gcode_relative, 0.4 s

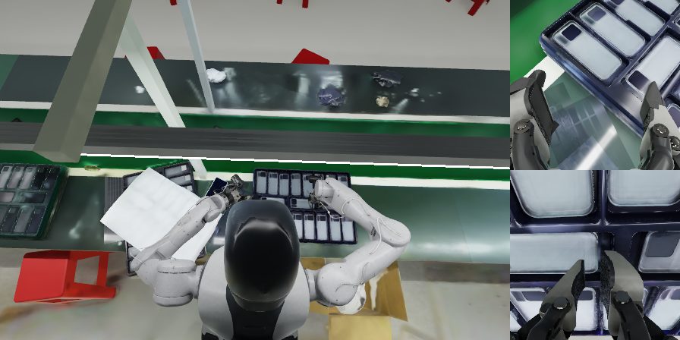R 378 -320 62, 0 0 -100, -2 -100 0, 13. L 414 46 148, 55 -68 -49, -75 -66 7, 79. Camera 54 9 1323, 37 0 -93, 3 -100 1

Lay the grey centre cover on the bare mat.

T1 G91 G1 X-0.4 Y-0.5 Z-8.3 A0.0 B0.0 C0.0 S13.7
T2 G91 G1 X0.0 Y0.0 Z0.0 A0.0 B0.0 C0.0 S79.9
